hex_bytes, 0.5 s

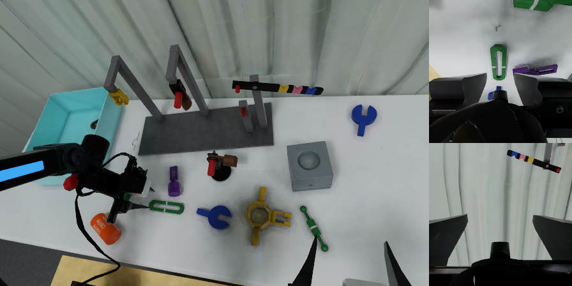R 75 441 69, 17 6 98, -98 0 17, 85. L -356 649 248, 48 87 -9, 20 0 98, 44. Camera 705, -22 84 50, 97 26 0

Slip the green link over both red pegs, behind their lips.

8008008008008008000008067F28B180080080078C
